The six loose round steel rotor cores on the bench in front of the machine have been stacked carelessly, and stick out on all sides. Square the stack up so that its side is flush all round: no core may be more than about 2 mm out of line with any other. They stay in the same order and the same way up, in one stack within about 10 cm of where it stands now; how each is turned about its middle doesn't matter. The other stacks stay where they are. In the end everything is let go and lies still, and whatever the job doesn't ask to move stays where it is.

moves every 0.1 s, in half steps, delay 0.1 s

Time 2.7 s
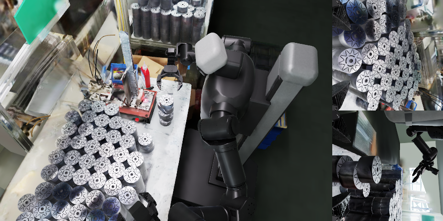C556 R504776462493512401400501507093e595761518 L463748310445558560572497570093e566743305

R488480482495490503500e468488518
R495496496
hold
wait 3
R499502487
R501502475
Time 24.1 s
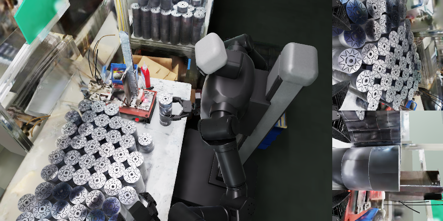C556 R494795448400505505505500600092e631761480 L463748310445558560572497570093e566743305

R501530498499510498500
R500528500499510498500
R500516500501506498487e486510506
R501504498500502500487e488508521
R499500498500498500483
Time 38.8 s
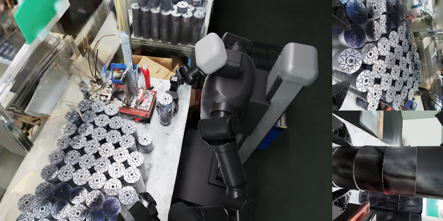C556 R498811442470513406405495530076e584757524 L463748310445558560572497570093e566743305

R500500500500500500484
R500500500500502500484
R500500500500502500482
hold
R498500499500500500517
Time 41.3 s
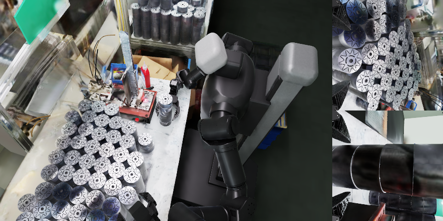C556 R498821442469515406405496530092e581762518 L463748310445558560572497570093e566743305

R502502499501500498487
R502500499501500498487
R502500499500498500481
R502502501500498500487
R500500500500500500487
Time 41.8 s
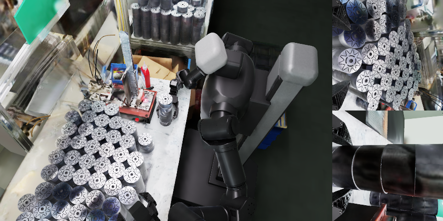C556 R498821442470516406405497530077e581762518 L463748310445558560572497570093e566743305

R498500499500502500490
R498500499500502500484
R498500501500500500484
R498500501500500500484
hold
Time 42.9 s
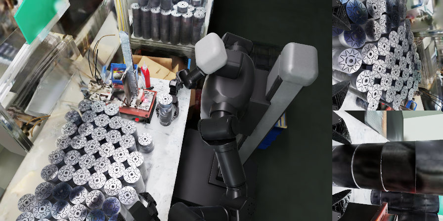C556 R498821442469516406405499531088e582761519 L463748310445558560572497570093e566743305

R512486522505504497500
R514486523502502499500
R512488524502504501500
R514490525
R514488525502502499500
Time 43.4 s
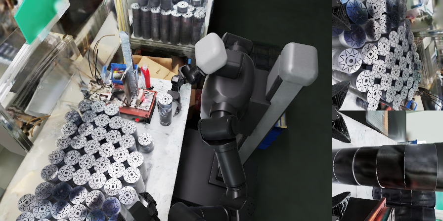C556 R500818448466519408406499535092e586756525 L463748310445558560572497570093e566743305

R511488526
R510488524502502499500
R512488522
R512486522501504498500
R514486523
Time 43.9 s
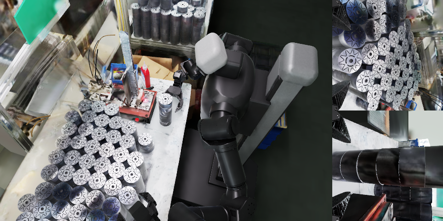C556 R502814454464521409407500537092e590751530 L463748310445558560572497570093e566743305

R515486521
R512486518502502499500
R512486518
R513486520
R512486522500502500500
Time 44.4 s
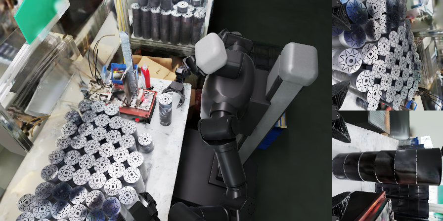C556 R505811460462523410408500539092e594746534 L463748310445558560572497570093e566743305

R512484522502502501500
R512488518
R516472525502504499500
R524456534503506497500
R526450539503504497500
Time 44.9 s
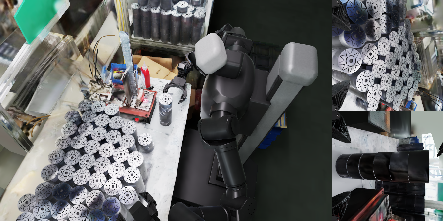C556 R508806466460525412409499542092e597738539 L463748310445558560572497570093e566743305

R527452537503504497500
R525434528505506497500
R522416519505506497500
R515446506
R509486498
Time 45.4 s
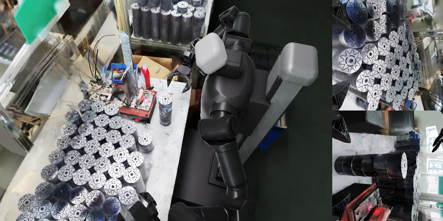C556 R513790474456529415411500546092e602718547 L463748310445558560572497570093e566743305

R505500497
hold
hold
hold
hold
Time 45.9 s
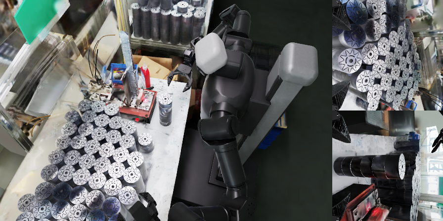C556 R513789474456529415411500546092e603716547 L463748310445558560572497570093e566743305

hold
hold
hold
hold
hold
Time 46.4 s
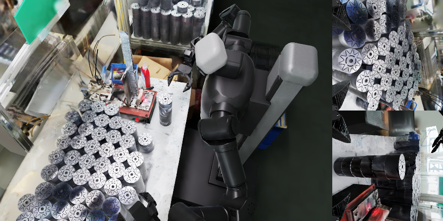C556 R514789474456529415411500546092e603716547 L463748310445558560572497570093e566743305

hold
hold
hold
hold
hold
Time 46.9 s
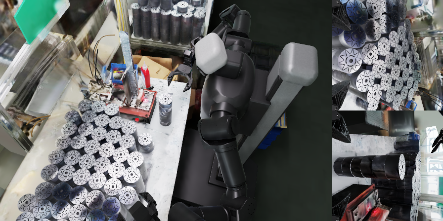C556 R514789474456529415411500546092e603716547 L463748310445558560572497570093e566743305

done
